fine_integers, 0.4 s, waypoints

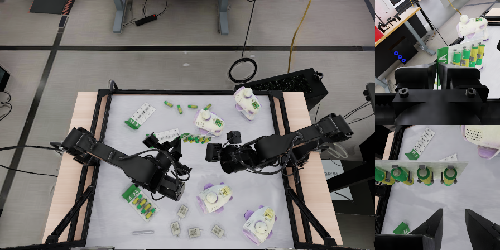R -20 -86 239, 42 56 -71, 16 -82 -55, 20. L -5 45 306, 85 -44 -29, -53 -70 -48, 1. Camera -287 16 1031, 42 0 -91, 1 -100 1
-2046,-8580,23880,-24559,-310,-6078,2018,-499,4510,30592,-21903,12048,-18566,144

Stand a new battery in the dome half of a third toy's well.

-1776,-8493,23954,-24508,-425,-6125,1839,-717,4191,30987,-21552,12090,-18747,0
